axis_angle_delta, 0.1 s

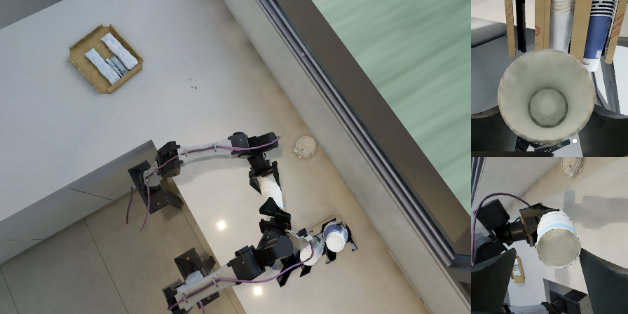R 371 -140 346, 75 43 -50, -15 -63 -76, 86. L 412 -78 256, 3 -88 -48, 94 -14 30, 64. Camera 220 -142 1438, 12 20 -97, 86 -50 0

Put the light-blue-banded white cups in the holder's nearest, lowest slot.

right position: 1.8 0.2 -2.3; rotation: 0.10 0.60 -0.79 1.9; gripper: 8.7
left position: 0.1 0.0 -0.3; rotation: 0.48 0.80 -0.35 0.4; gripper: 2.3
